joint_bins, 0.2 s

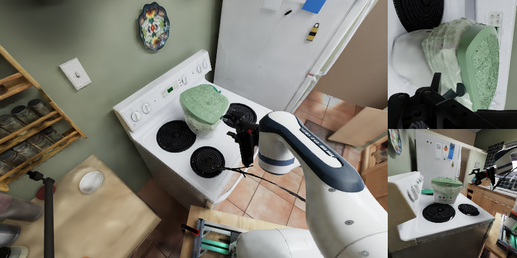R joints 14 -44 1 -162 86 145 -14, 417 200 252, 51 74 -44, 28 34 90, 86. Camera -43 250 799, 59 12 -80, 21 -98 0

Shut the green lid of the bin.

128 128 128 128 128 128 128 255
